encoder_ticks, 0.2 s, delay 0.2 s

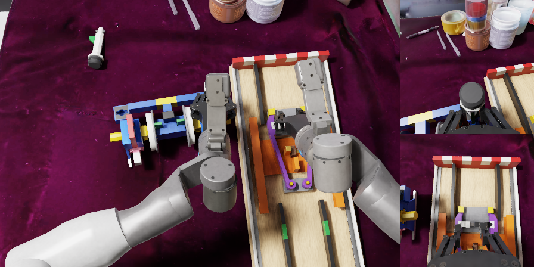R joints 40 46 -57 -106 99 41 -55, 503 -146 127, 60 13 -79, 21 -98 0, 29. L joints -37 12 67 -88 -65 15 70, 545 11 121, 87 6 -49, 6 -100 -1, 18. Camera 126 13 1113, 32 2 -95, 6 -100 0
2508,2572,1399,840,3175,2512,1420,29,1631,2181,2805,1043,1306,2217,2845,18

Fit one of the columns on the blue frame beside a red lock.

2508,2572,1399,840,3175,2512,1420,30,1659,2081,2755,1120,1359,2201,2919,0
